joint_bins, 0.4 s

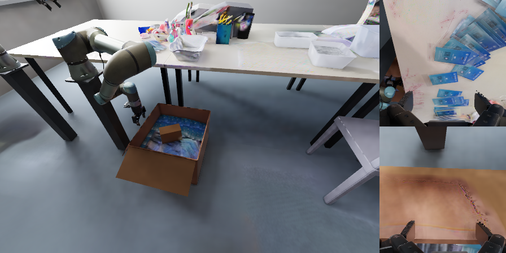R joints -25 2 136 -229 -90 -21, 18 -575 -369, 0 -1 -100, 100 -7 0, 87. L joints 63 -100 119 -128 -121 56, 416 94 274, 3 -57 -82, 100 6 0, 88. Camera -739 -1131 450, 68 15 -72, 20 -98 -2

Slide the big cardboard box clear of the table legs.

127 140 118 124 129 128 255 128 128 128 128 128 128 254
